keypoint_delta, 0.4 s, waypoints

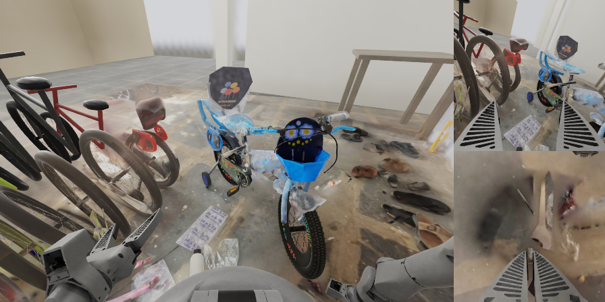R 444 960 226, -1 100 -1, 62 1 78, 10. L -240 429 304, -2 33 95, 94 -32 12, 119. Base. Camera 998, 0 56 83, 100 0 0

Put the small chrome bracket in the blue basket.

R522363517511501494507501486 L500500500 B500500500
